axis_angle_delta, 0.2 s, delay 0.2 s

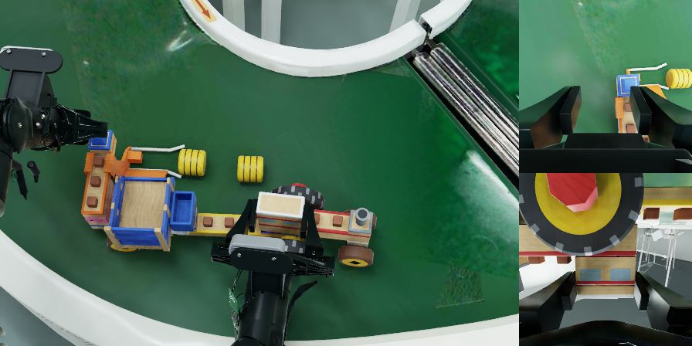R 381 66 130, 99 4 -15, -5 100 -5, 63. L 419 379 192, 50 5 -86, 10 -100 0, 47. Camera 10 22 1019, 42 9 -90, 20 -98 0

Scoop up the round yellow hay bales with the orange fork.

right position: -0.9 2.8 -1.2; rotation: 0.32 0.50 0.80 8.3; gripper: 2.2
left position: 0.0 0.0 0.0; rotation: -0.88 0.07 -0.46 0.1; gripper: 4.7
